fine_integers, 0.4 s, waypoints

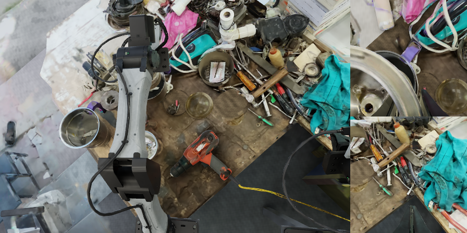R 281 -211 295, 77 9 -63, 11 -99 0, 0. L 517 261 261, 44 11 -89, 8 -99 -9, 21. Camera 165 67 937, 25 17 -95, 5 -99 -17
28148,-21051,29517,-27891,-1473,-13276,0,51742,26104,26124,-29560,-841,-7008,2129

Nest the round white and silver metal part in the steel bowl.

28146,-21051,29516,-27897,-1471,-13262,0,51858,27634,27233,-29235,-971,-7100,0
